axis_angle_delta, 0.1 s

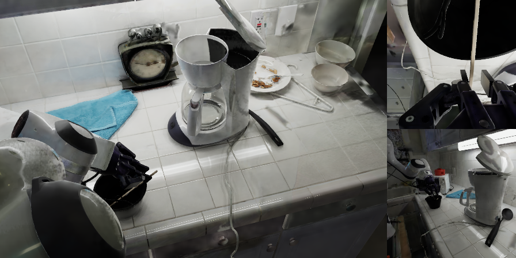R 392 -60 112, 1 -67 -75, 100 1 0, 26. Camera -209 3 908, 65 -21 -73, -31 -95 0

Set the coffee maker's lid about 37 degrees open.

position: 0.0 1.5 2.4; gripper: 2.7
